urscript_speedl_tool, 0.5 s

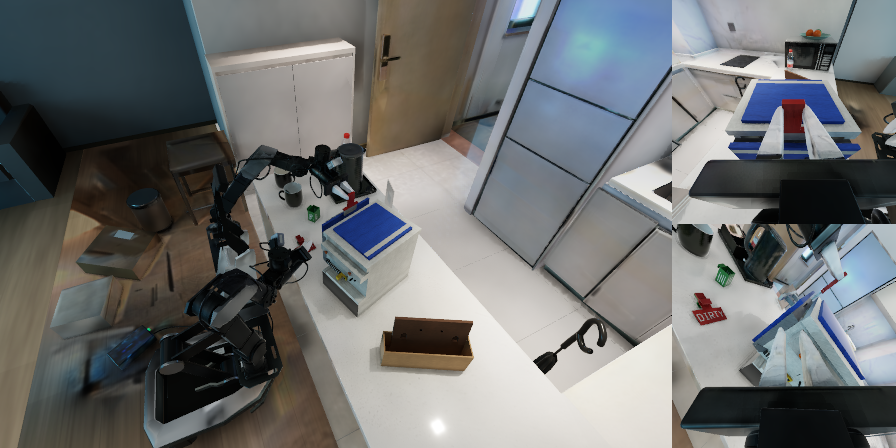R -97 801 713, 44 14 88, 68 -70 -23, 19. L 46 712 870, 65 9 -75, -75 -1 -66, 28. Camera 1055, 0 70 71, 100 0 0

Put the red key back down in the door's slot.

speedl(in_tool([0.000, 0.000, 0.000, 0.00, 0.00, 0.00]), a=5) # right
rq_move(209) # right
speedl(in_tool([-0.032, -0.001, 0.002, 0.00, 0.00, 0.00]), a=5) # left
rq_move(255) # left
